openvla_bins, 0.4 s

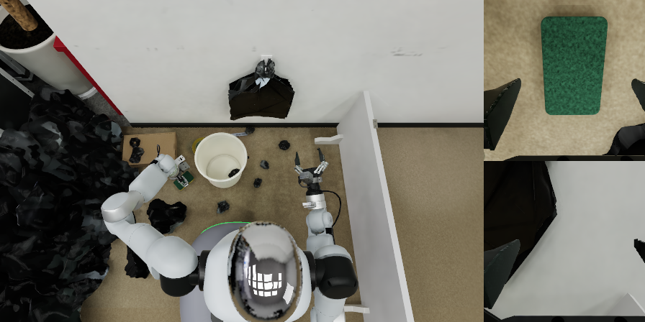R 277 -47 1167, -13 -98 12, 79 -18 -59, 100. L -332 101 1549, 7 28 96, 66 71 -25, 98. Camera 1557, 0 -33 -95

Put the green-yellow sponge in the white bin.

128 128 128 128 128 128 255 128 130 134 129 125 124 251
